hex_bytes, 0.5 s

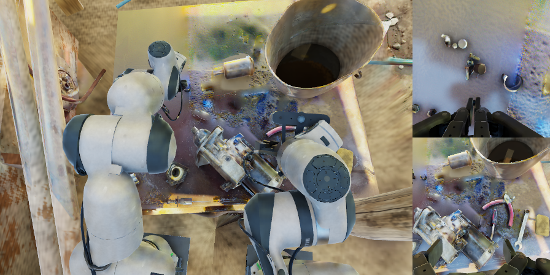R 180 750 231, 4 90 44, 100 0 -9, 89. L -171 1095 566, -2 100 8, 97 0 23, 7. Camera 1139, -3 95 32, 100 3 0

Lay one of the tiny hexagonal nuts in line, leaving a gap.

8008008008008008000185E88B77F680F89477BFE9
